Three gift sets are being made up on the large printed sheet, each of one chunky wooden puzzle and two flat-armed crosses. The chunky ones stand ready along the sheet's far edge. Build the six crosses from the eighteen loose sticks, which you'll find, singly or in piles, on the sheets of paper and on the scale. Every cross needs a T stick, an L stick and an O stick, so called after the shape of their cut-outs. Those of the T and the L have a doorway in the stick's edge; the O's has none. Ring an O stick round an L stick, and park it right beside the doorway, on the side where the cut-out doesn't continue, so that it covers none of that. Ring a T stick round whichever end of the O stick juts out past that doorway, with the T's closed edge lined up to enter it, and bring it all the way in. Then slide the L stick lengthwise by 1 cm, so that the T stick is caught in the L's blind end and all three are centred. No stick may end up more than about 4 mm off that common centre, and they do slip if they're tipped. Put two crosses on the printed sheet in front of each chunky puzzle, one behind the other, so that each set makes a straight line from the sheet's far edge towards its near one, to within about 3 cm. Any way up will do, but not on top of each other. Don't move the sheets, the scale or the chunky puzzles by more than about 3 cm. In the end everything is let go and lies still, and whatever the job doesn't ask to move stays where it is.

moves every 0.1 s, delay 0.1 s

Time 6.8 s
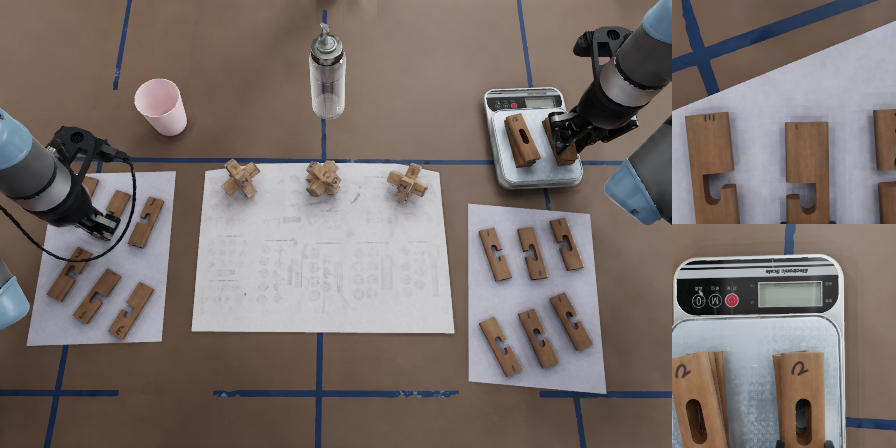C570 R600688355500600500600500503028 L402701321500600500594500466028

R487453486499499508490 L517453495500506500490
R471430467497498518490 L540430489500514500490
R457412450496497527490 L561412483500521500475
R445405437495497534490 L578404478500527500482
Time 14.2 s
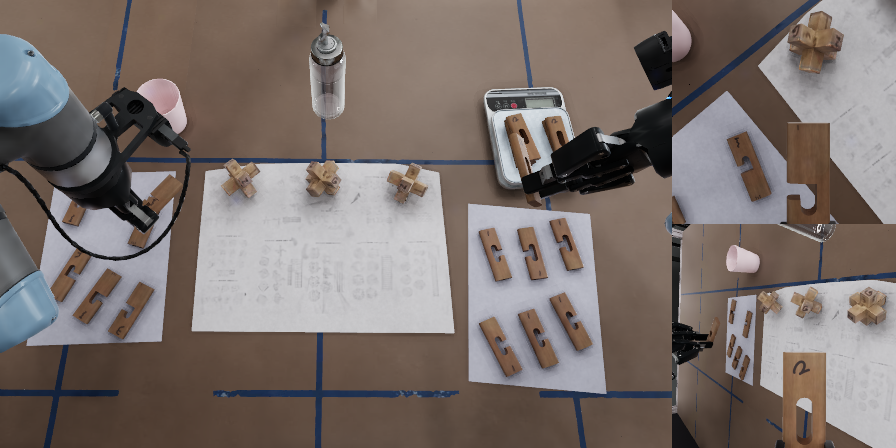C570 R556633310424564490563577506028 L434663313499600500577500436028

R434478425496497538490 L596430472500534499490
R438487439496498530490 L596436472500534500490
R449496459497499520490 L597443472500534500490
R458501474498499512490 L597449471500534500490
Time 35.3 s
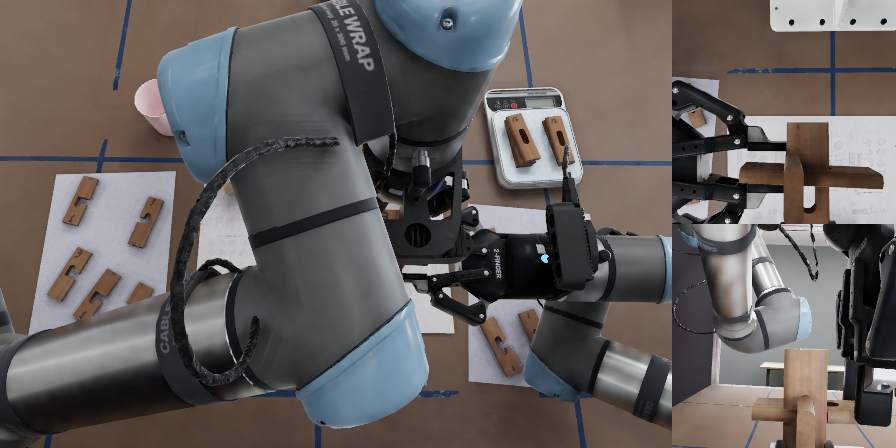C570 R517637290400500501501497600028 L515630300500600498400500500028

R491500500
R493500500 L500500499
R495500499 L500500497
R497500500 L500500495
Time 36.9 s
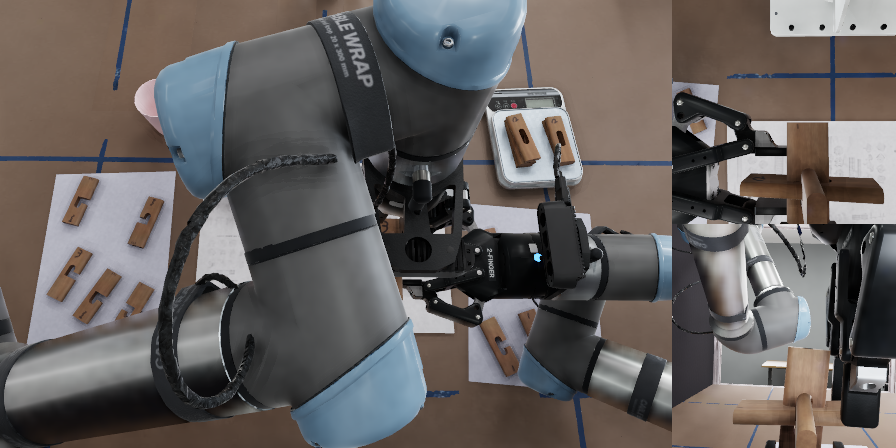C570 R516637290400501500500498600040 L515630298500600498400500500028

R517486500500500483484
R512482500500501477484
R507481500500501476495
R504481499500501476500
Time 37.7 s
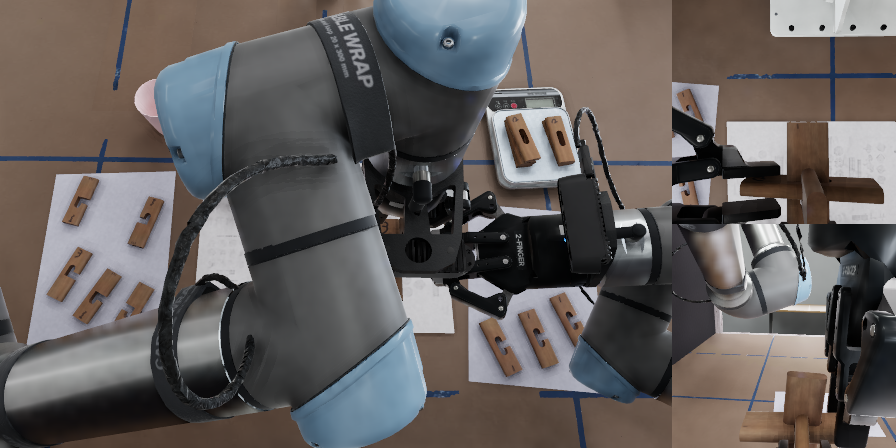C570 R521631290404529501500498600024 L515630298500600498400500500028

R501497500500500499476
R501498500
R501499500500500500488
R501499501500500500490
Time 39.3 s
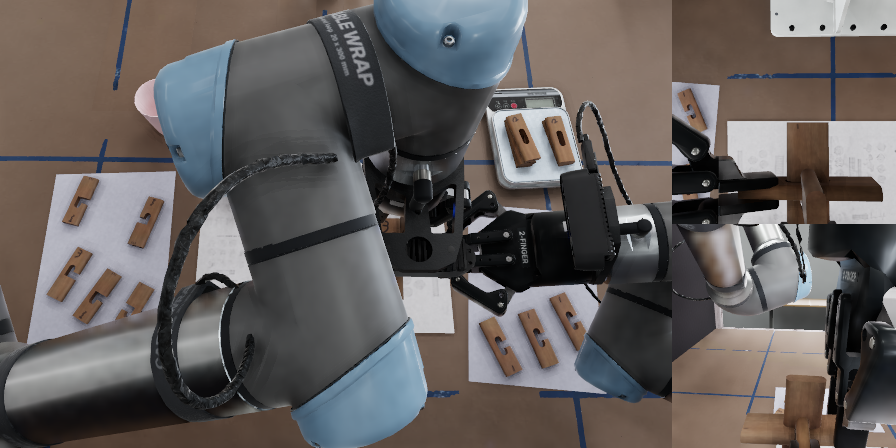C570 R521630290405531501500498600010 L515630298500600498400500500028

L500499500500500500518
L500497501500500500518
L499489504500500500518
L498481508
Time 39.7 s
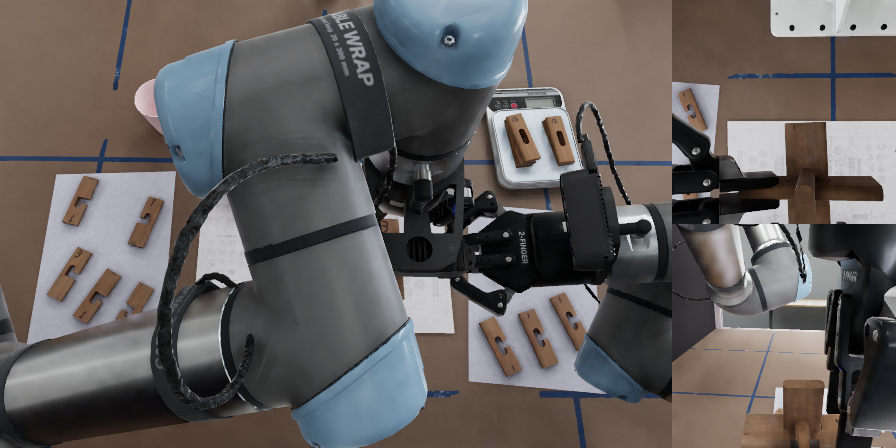C570 R521630290405531501500498600010 L515630298500600498400500500043

L489477514
L481475518500502500500
R492502504504500498490 L460484524500504500500
R485504509507501496490 L442493528500506499500
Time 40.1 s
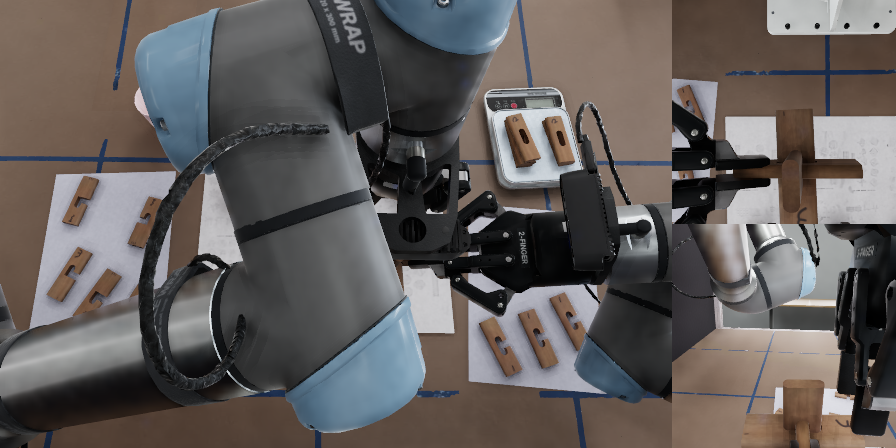C570 R521630290405531501500498600010 L512625301500600498400500501046

R468510517513501491490 L425507532500507500500
R453515525519501487490 L415517534501507500500
R441524531523501483490 L410528535501508500500
R434532535526500480490 L407536535501508500500
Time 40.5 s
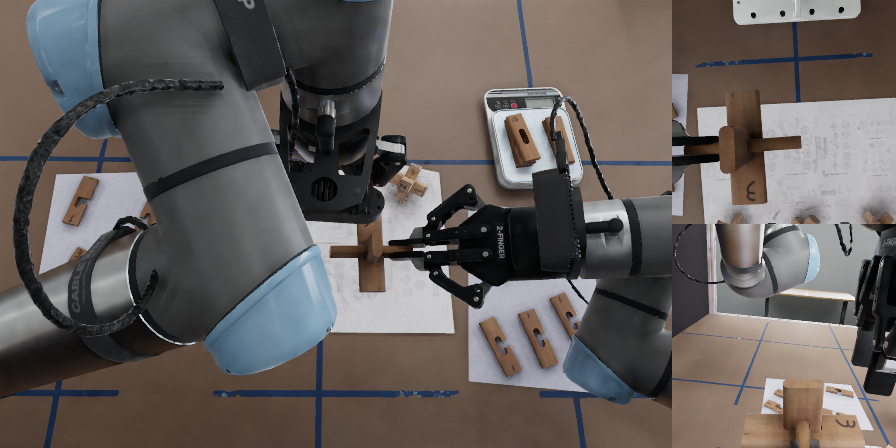C570 R515632293407536505501489599010 L496626308500600498400500506046

R430542537527499478490 L406546535501508500500
R428550538528499477490 L405554535501508499500
R428562539527498476490 L405563535500509499500
R427569539527497475490 L404571535500509499500
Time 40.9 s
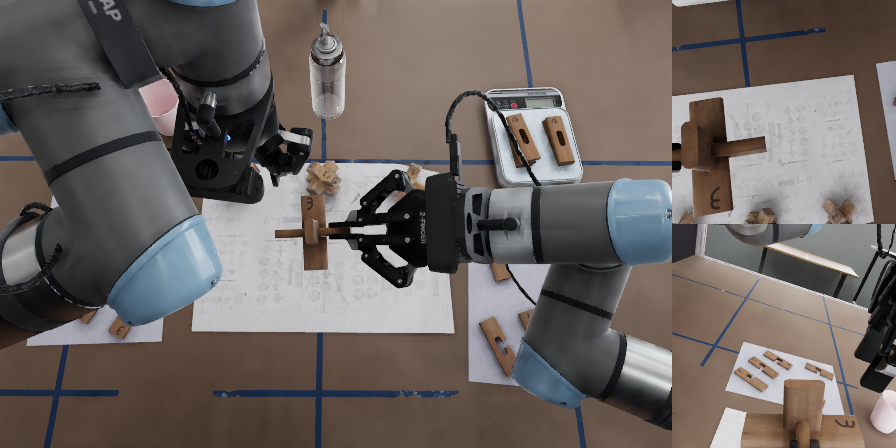C570 R498642302414550514497467594010 L474637317500600499401500513046

R427579538526496474490 L404580536500509500500
R427585538525495473490 L403588536501508500500
R432588536523494474490 L405595535501508500500
R436589534521494476490 L408600534501508500500
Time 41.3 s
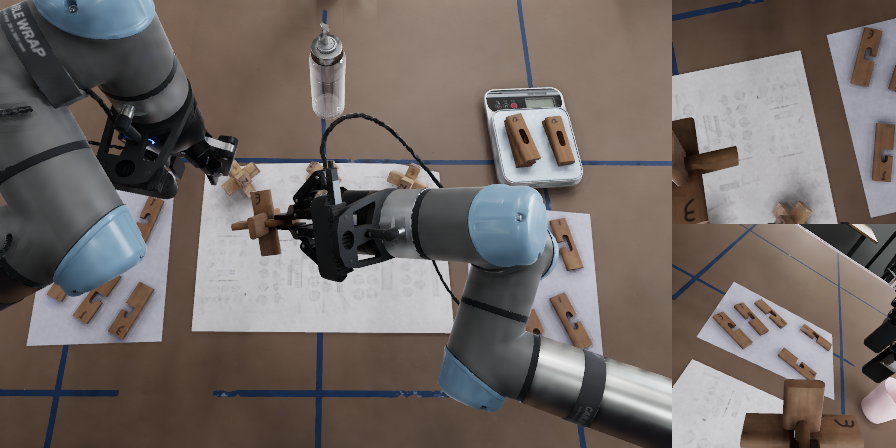C570 R481660311426562524485449585010 L451656326500600499402500520046

R449582527517495480490 L416597530501507500500
R461574520513496485490 L423592527500507500500
R475557513508497490490 L442570520500505500500
R485543507505498494490 L460549514500503500500
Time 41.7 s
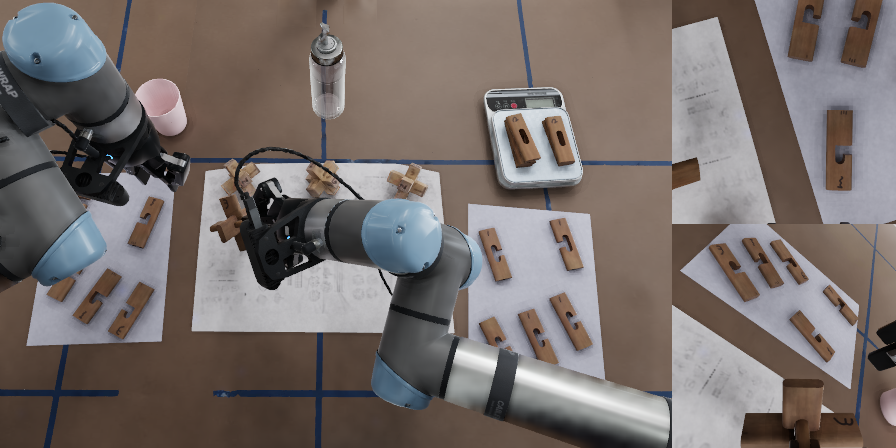C570 R468680318436570531472441576010 L431679333500600500404500526046

R492529504502499497490 L476529508
R496519502 L487515504
R497511501 L493507502
R498506501 L497503501
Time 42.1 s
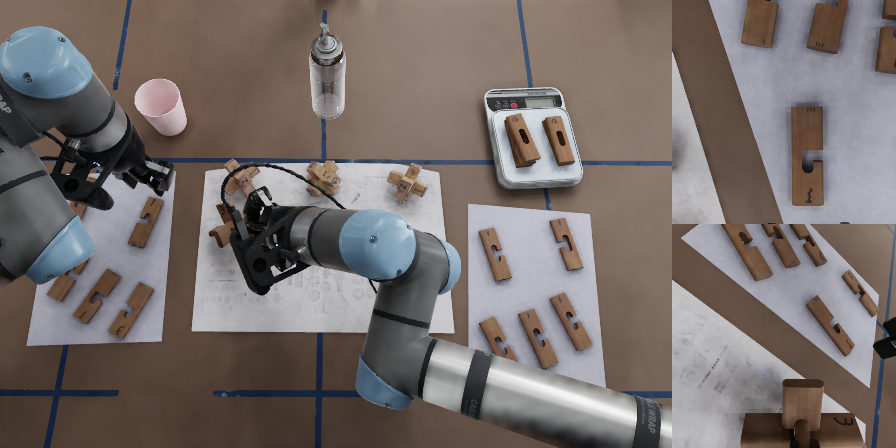C570 R465688320439572532469440574010 L424688336500600500404500528046

R499503501501500500522 L498501501
R499501501501500500522
R499500501501500500522
R499500500500500500522
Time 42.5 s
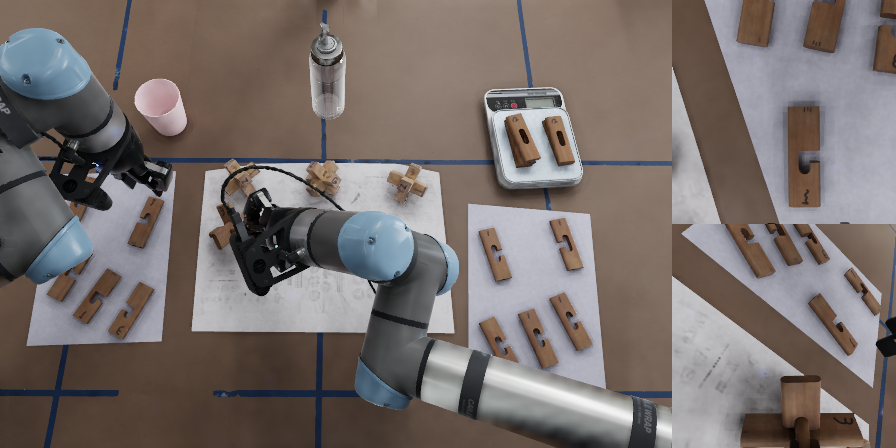C570 R465690320439572533469440574013 L423688336500600500404500528046

R499500500500500500515
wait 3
R503497499
R506494497
R511486494
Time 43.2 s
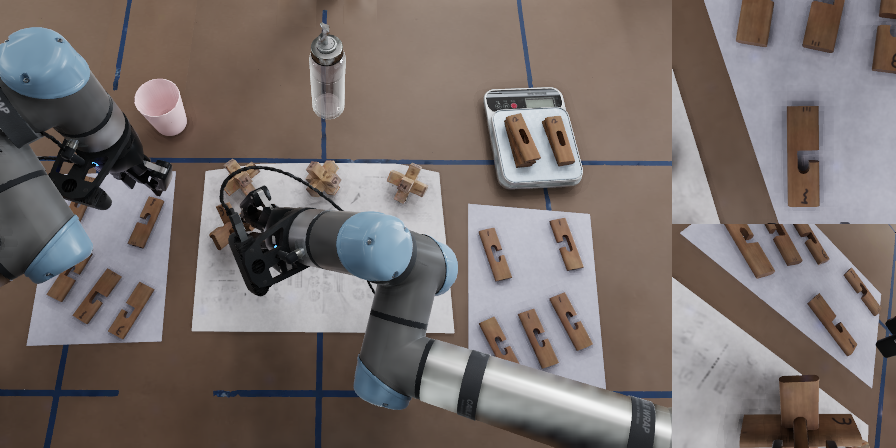C570 R464689320439572533469440573032 L423688336500600500404500528046

R517479492
R527467492497503500500
R536457493495505499500
R554455502487513499510
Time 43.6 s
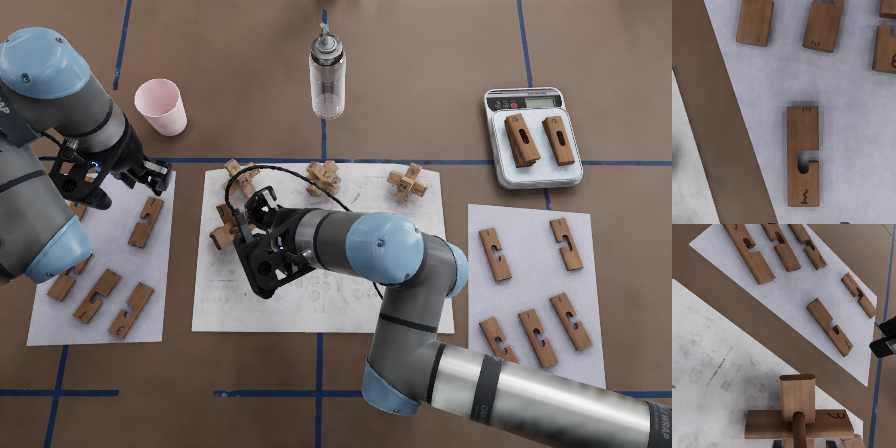C570 R468685318439572533469440574032 L423688336500600500404500528046

R570457511481520498510
R587462520473529498510
R601467527468535497510
R610473532465541496500
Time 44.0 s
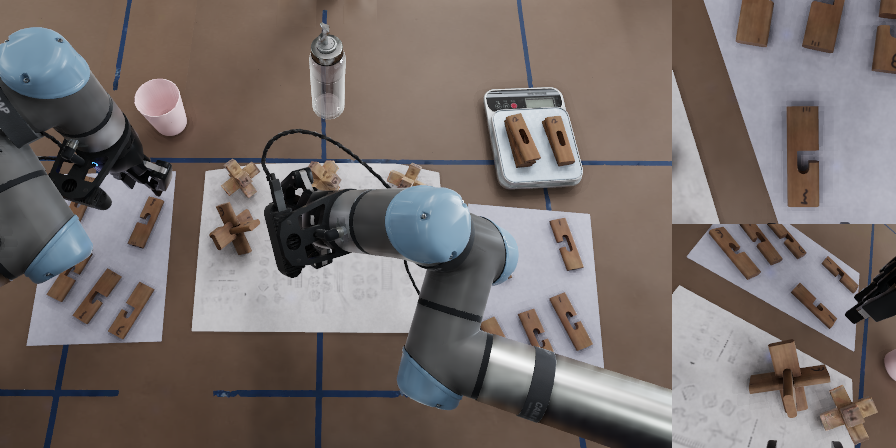C570 R483675319444577530480452585040 L423688336500600500404500528046

R615477534464545495500
R614483534466546494500
R613486533468547493500
R613491534470549492500
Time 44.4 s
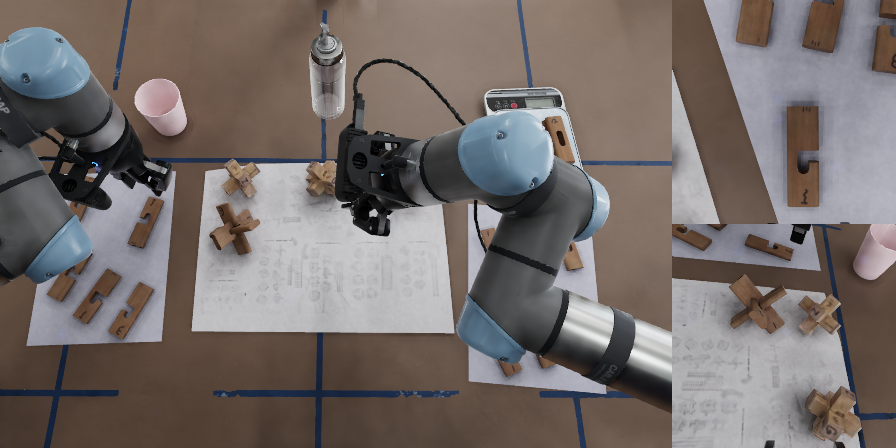C570 R509669327457587523512480597042 L423688336500600500404500528046

R615495534471550491500
R614500534474551490500
R612503533476551490500
R613508533478552488500
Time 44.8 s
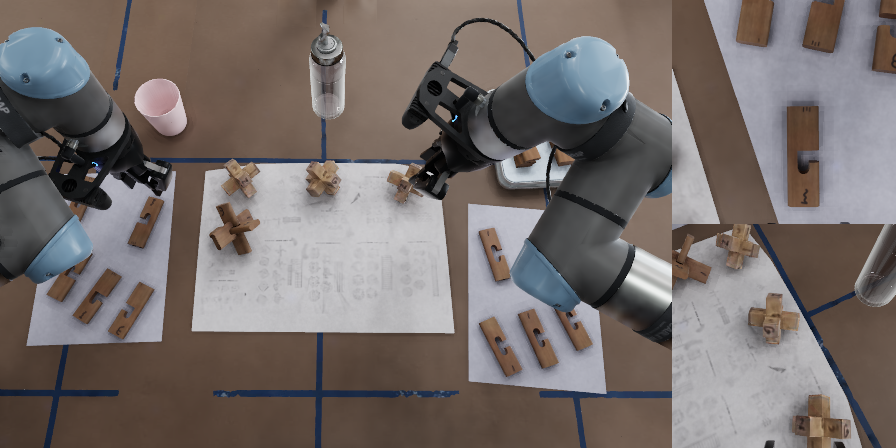C570 R536668336472595515549500587042 L423688336500600500404500528046

R614512534480553487500
R613517533482552486500
R609519532485551486500
R593518527488543487500
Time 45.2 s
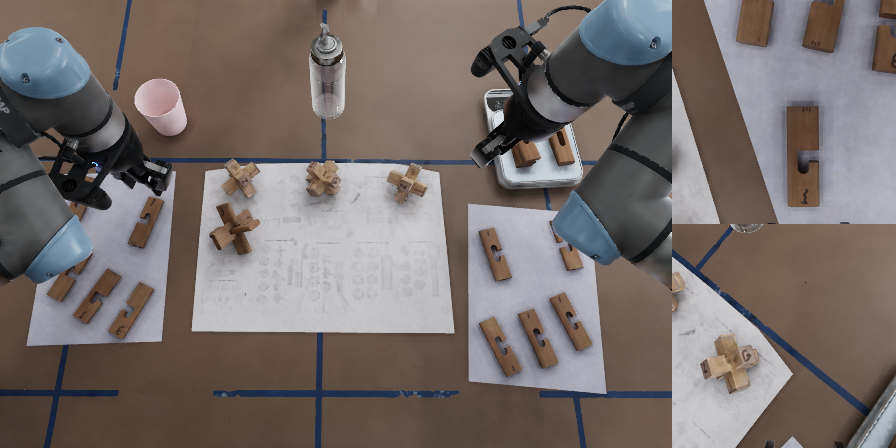C570 R559671343486599508578506562042 L423688336500600500404500528046

R577516522491536489500
R553511515494524492500
R533507509496515495500
R519503505498508497500
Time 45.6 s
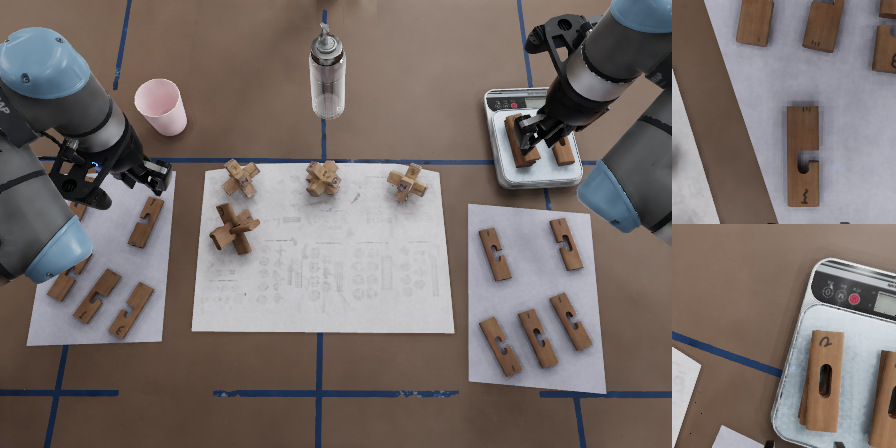C570 R581675349498600501596501529042 L423688336500600500404500528046

R509501503499504499500
R505500502
R503499501
R502499501
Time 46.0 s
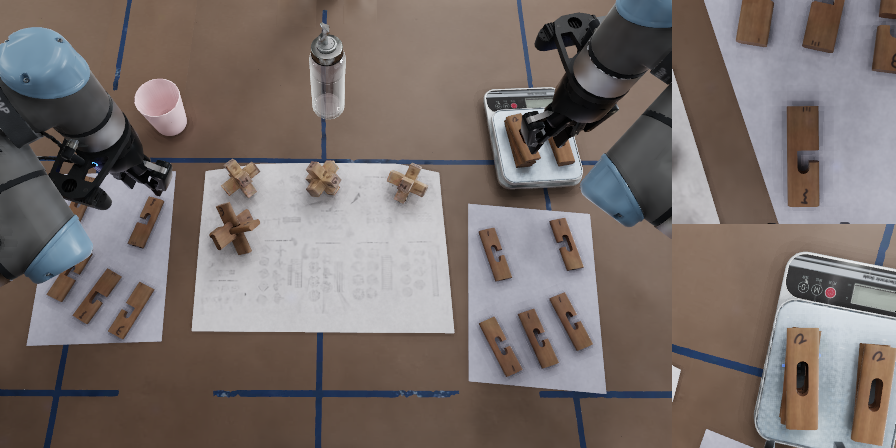C570 R585676350500600500597500525042 L423688336500600500404500528046

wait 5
R499503501 L500504498
R499505503 L499507497
R497513507 L498518494
R495521511 L496528492
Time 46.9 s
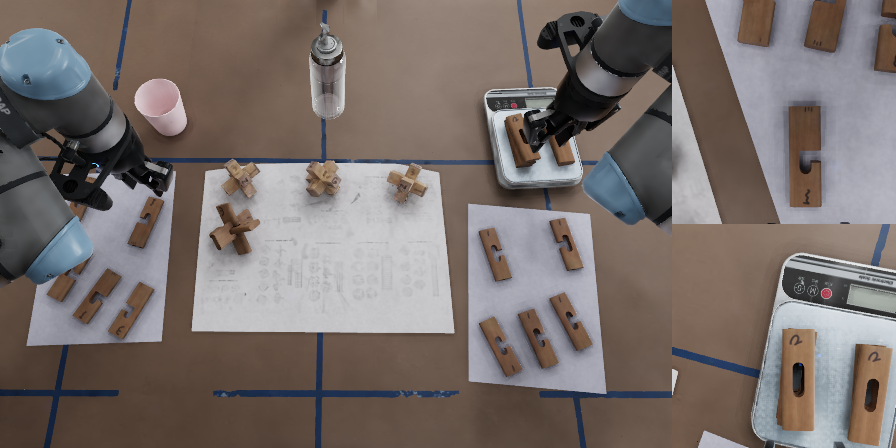C570 R585676351500600500597500524042 L423689336500600500404500528046

R493528512 L495533491
R493533512 L495535492
R494531509 L496530494
R495527506 L496525496
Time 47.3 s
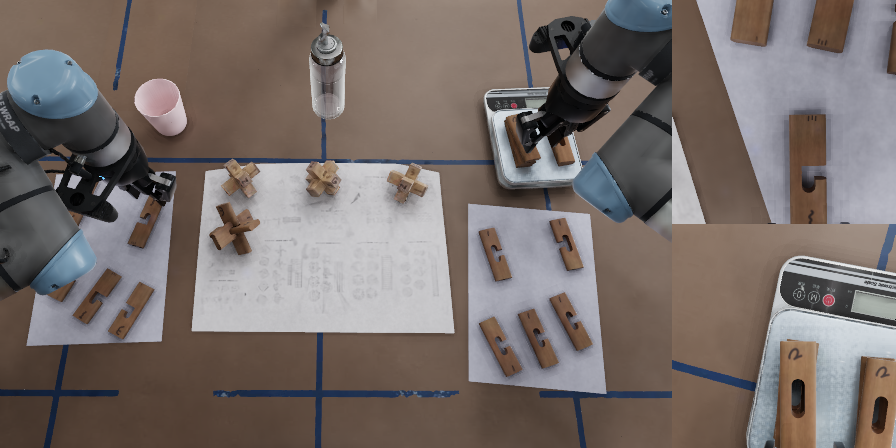C570 R584682353500600500597500524042 L423696334500600500404500528046

R496520503 L497518498
R496515502 L497512499
R497510501 L498508499
R497506500 L498504499
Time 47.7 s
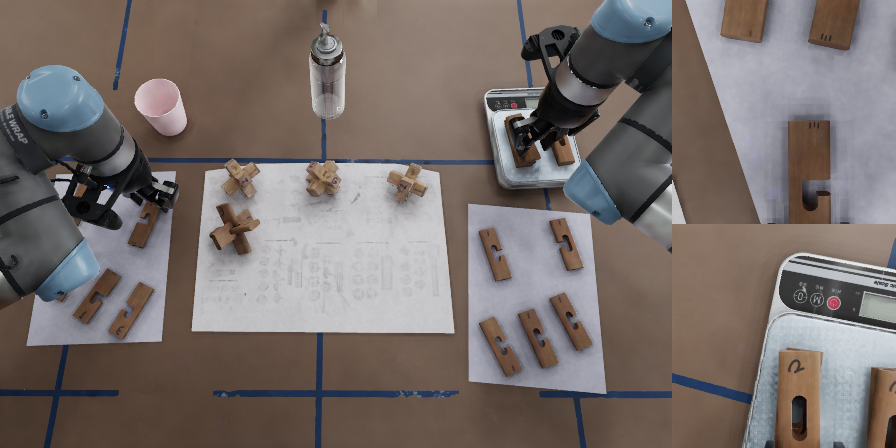C570 R584687355500600500597500524042 L422700334500600500404500528046

R497503500500499500460 L499503500500499500460
R497502500500499500460 L499502500500499500460
R497501500500499500460 L499501500500499500460
R498501500
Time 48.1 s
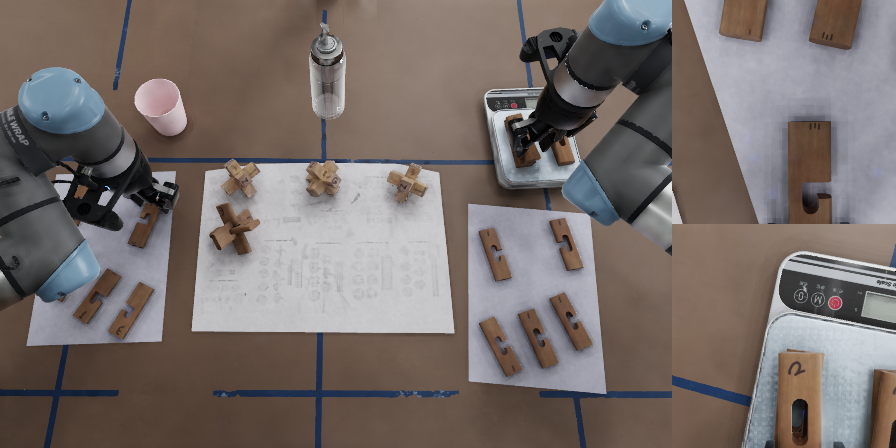C570 R584688355500600500597500524036 L422701333500600500404500528042

R498501499500500500471 L499501500500500500461
R498501499500500500472 L499500500500500500472
R499500499500500500472 L499500500500500501472
L499500500500500501472
